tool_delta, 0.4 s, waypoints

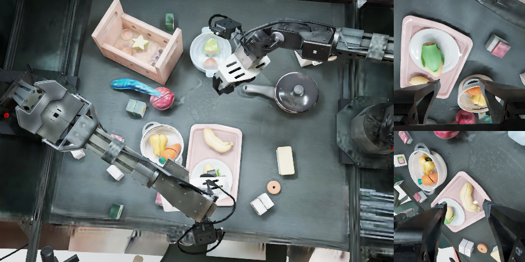R 70 767 264, -45 87 -21, 71 49 51, 46. L -5 836 50, -8 97 24, -97 -2 -24, 61. Camera 939, 1 98 21, 100 -1 0

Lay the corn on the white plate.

R500500500500500500501 L499519493501501500501
